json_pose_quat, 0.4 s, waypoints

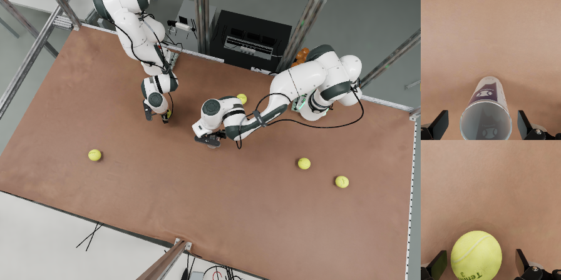R 294 -345 46, -20 -13 -97, -83 -50 24, 89. L 410 -1 234, 2 2 -100, 3 -100 -2, 89. Camera 779 107 1433, -28 -9 -96, -30 95 0
{"right": {"position": [0.294, -0.345, 0.046], "rotation": [0.109, 0.864, -0.488, -0.055], "gripper": 0.089}, "left": {"position": [0.410, -0.001, 0.234], "rotation": [0.008, -1.000, -0.013, -0.008], "gripper": 0.089}}

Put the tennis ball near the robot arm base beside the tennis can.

{"right": {"position": [0.293, -0.342, 0.025], "rotation": [0.106, 0.864, -0.488, -0.059]}, "left": {"position": [0.398, 0.001, 0.262], "rotation": [0.002, -1.000, -0.009, 0.001]}}
